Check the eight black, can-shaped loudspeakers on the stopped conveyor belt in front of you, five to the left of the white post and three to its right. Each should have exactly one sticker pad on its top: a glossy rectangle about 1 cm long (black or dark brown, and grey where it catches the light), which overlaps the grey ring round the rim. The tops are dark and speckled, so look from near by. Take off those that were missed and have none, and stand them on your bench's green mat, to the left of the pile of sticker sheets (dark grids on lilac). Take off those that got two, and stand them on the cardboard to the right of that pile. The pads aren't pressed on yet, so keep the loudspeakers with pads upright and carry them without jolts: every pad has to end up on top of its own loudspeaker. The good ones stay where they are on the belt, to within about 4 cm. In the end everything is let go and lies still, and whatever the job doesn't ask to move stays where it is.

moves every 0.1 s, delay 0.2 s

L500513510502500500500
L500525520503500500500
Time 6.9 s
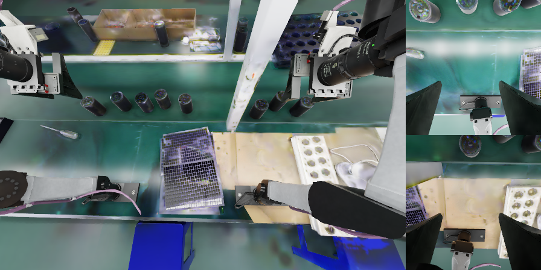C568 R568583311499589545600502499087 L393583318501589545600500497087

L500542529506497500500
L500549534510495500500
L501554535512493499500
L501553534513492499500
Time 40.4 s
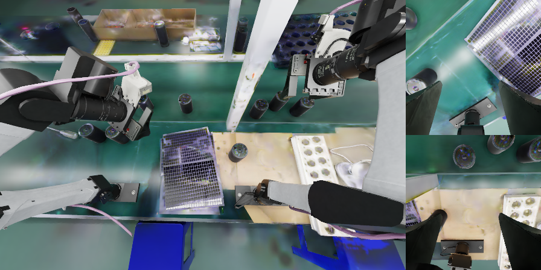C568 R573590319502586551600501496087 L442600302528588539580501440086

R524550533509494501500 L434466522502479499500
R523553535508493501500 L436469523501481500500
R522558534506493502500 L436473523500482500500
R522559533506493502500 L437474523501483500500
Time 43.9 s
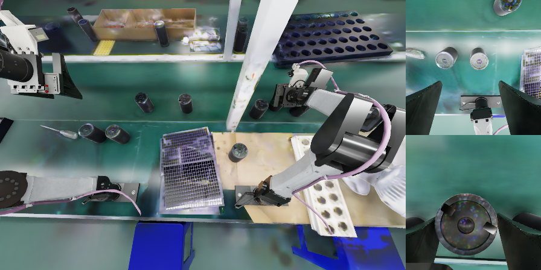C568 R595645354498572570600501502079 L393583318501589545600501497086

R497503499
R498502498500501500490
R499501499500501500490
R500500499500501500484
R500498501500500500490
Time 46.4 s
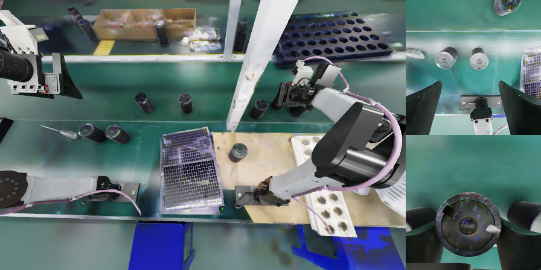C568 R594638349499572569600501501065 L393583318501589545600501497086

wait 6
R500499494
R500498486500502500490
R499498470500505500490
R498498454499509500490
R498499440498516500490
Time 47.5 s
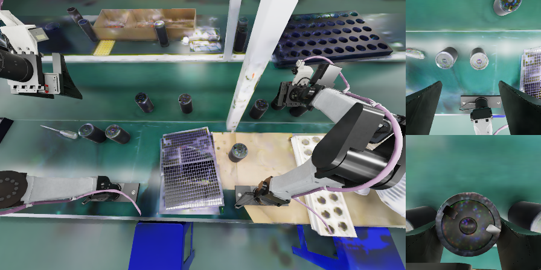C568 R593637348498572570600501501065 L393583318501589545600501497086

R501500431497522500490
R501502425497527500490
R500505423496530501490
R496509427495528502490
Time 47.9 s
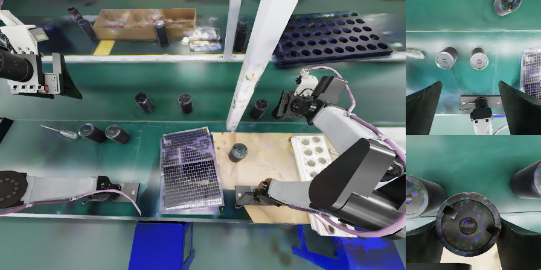C568 R590633331507571570599501490065 L393583318501589545600501497086

R493511433495525502490
R492517445496520501490
R492521454496515500490
R495532465495511501490
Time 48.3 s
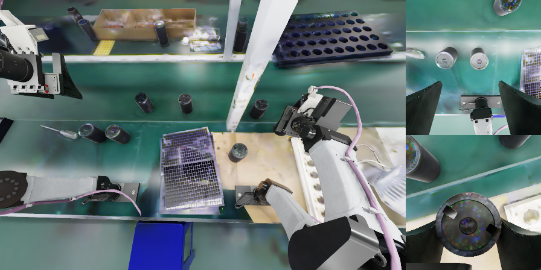C568 R586631310522571567595501468065 L393583318501589545600501497086

R496540473495507501490
R498540482495505501490
R500535487495504500490
R502524490496504500490
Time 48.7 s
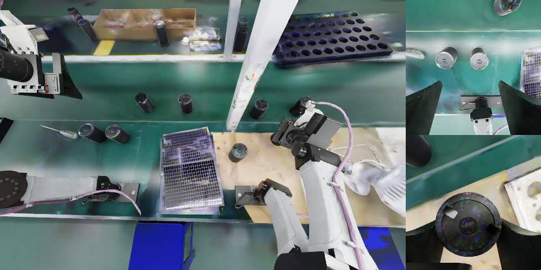C568 R583637301526571565592502461065 L393583318501589545600501497086

R501519490495503500490
R501517490495503501490
R502516491495503501490
R501516491495503501490
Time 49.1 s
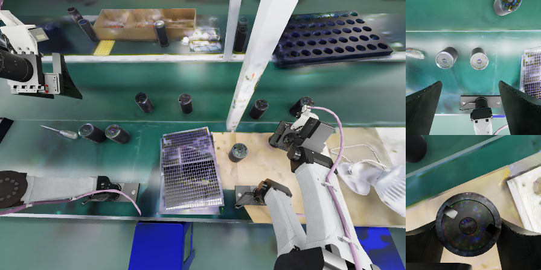C568 R583640300527571565592502460065 L393583318501589545600501497086

R501516491495503501490
R502513492496503500514
R502508495498502500506
R502504497499502500521
R499506496498501501514
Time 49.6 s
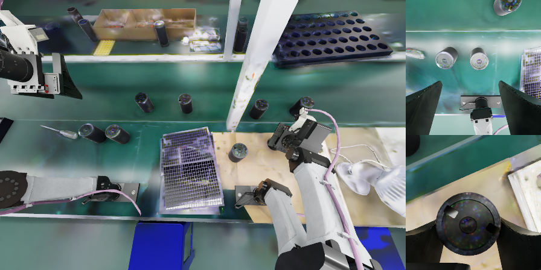C568 R583643299528573563591501459070 L393583318501589545600501497086

R499505497498500501510
R499503498
R499502499
hold
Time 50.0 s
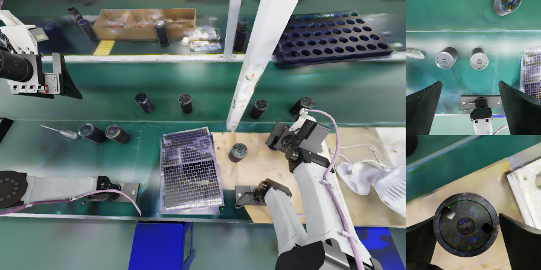C568 R583644298528573562591501458087 L393583318501589545600501497086

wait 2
R499486499
R499470499
R502442508504499498500
R506418520509498495500
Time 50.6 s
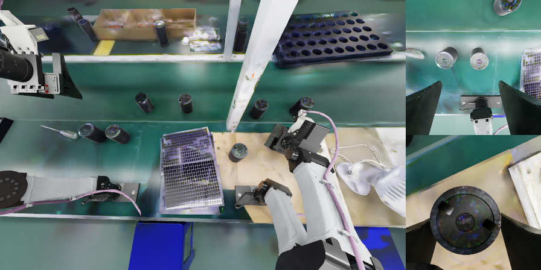C568 R582645295526578557591501458087 L393583318501589545600501497086

R499427533509494495500
R491444543508489496500
R480472555505485498500
R474492563503483499500
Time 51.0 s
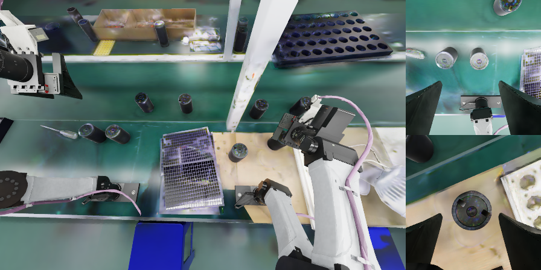C568 R581626300525575562592501461087 L393583318501589545600501497086

R472499569504484499500
R471499570505485499500
R476494562506489499500
R480492553505492499500
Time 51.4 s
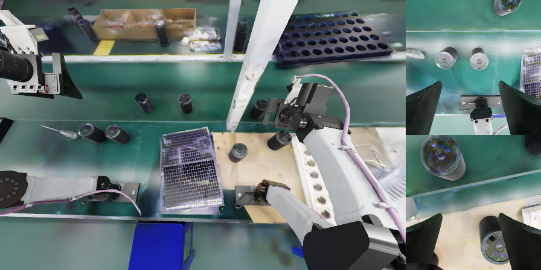C568 R573628319513575565598500480087 L393583318501589545600501497086

R488489535505495499500
R495485523506498499500
R499484514506500499500
R499483513506500500500
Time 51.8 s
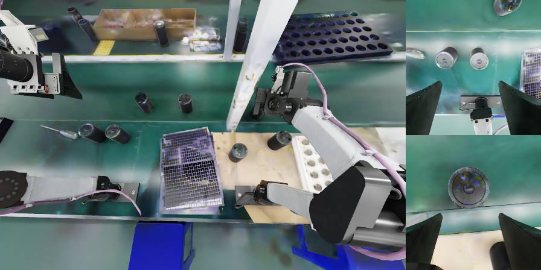C568 R567631332507575566599500489087 L393583318501589545600501497086

R499484513505500500500
R499484513505500500500
R499487510504500500500
R499494505
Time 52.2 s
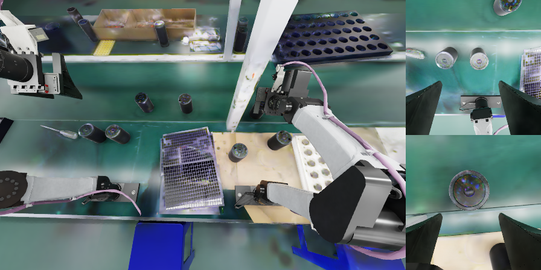C568 R567629334507574567599500489087 L393583318501589545600501497086

R499498502
hold
hold
hold
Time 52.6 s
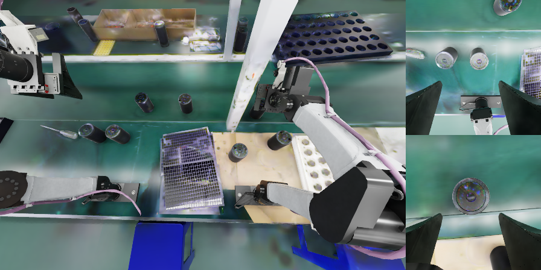C568 R566627335507572569599501489087 L393583318501589545600501497086

hold
R501512508
R501523516
R501541516
R500553511497500500500
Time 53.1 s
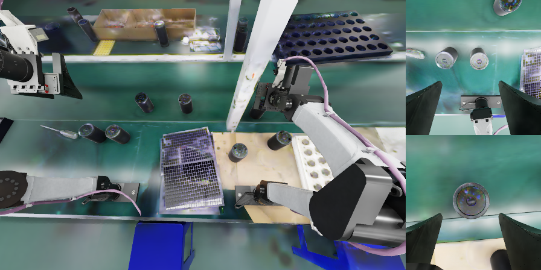C568 R567627338507570571599501489087 L393583318501589545600501497086

R500553499495500500493
R499551487492500500493
R499534485494500500495
R499520487496500500500
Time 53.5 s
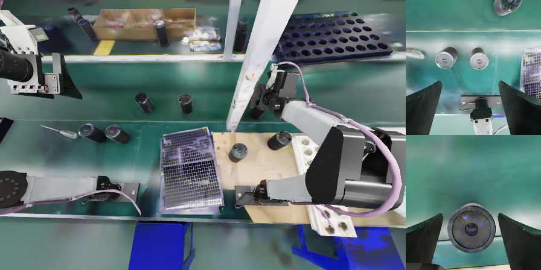C568 R567639346507569572599501489082 L393583318501589545600501497086

R499515487496500500500
R499514487496499500500
R499514487495499501500
R499514487495499501500
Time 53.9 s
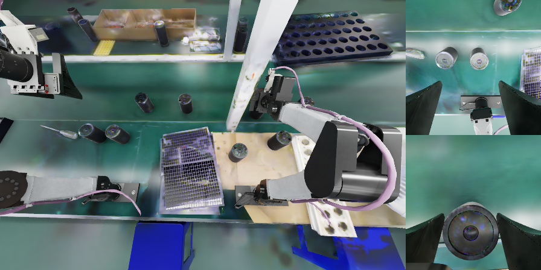C568 R567642345508569572599500489080 L393583318501589545600501497086

R499510490496499500489
R499507492497500500489
R500504495498500500484
R500502497499500500490
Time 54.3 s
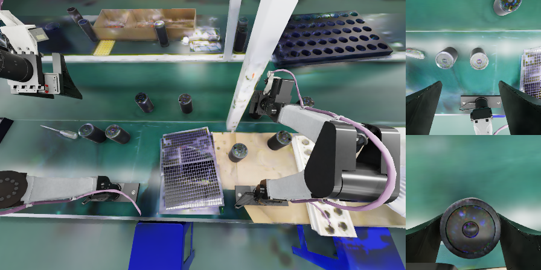C568 R567645343507571570599500489072 L393583318501589545600501497086

R499500498500500500483
R499500498500500501484
R499493496500499501484
R499487495
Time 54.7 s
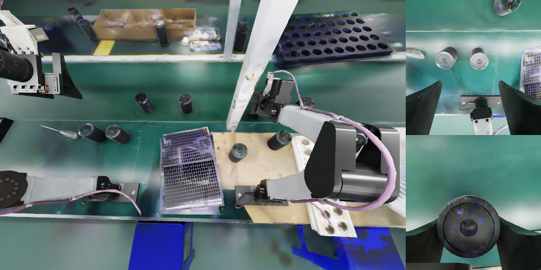C568 R567645343508571569599500489065 L393583318501589545600501497086

R498477490
R498468489
R499469497505500500490
R501472504507500499490
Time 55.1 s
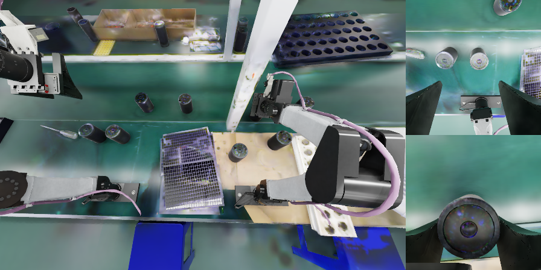C568 R567645338507575565599500489065 L393583318501589545600501497086

R501480508506500499490
R501483508505500499490
R502482509506500499490
R502482509506500499490
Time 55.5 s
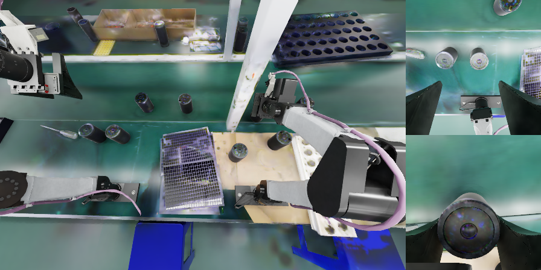C568 R566642336507576565599500489065 L393583318501589545600501497086

R502482509506500499490
R502485509505500499490
R501489508504500499490
R501491507503500500490
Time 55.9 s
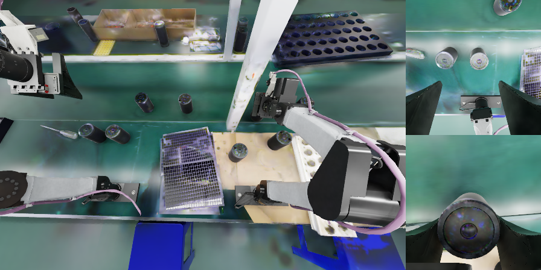C568 R566640336507574567599500489065 L393583318501589545600501497086

R501493505
R501495504
R500497502
hold
